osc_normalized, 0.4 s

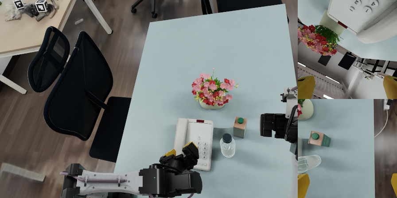R 269 -345 318, 47 2 -88, 1 -100 -2, 94. L 202 -24 194, 84 -4 -54, -27 83 -48, 77. Camera 3 -203 974, 43 37 -82, 18 -93 -33

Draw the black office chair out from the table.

[0.000, 0.000, 0.000, 0.000, 0.000, 0.000, -1.00, 0.093, 0.354, -0.010, -0.289, 0.021, 0.156, -0.68]
